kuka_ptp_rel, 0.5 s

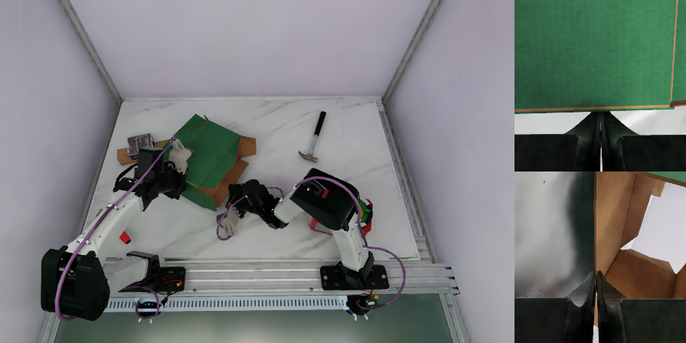R joints 54 118 45 45 -4 -93, 305 78 28, 46 75 -47, 24 41 88, 3. L joints -11 63 39 -26 15 15, 267 221 116, 57 -36 -74, -53 -85 2, 0. Camera -184 -6 960, 51 -1 -86, -1 -100 0

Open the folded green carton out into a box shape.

R: PTP_REL {A1 0.05, A2 -0.30, A3 0.24, A4 -1.01, A5 0.03, A6 0.04}
R: GRIP(0.0)
L: PTP_REL {A1 0.49, A2 -2.85, A3 0.24, A4 -3.42, A5 0.50, A6 0.88}
